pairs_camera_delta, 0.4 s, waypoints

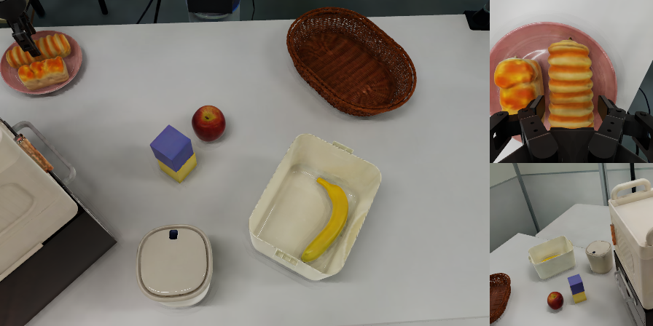R -522 -300 1007, -1 42 91, -36 -85 39, 65. Camera 862, 2 -43 -90

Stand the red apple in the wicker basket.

position x=+109 y=+83 z=-71 rotation rx=-0.1 ry=-0.2 rz=+0.2 grip=+1
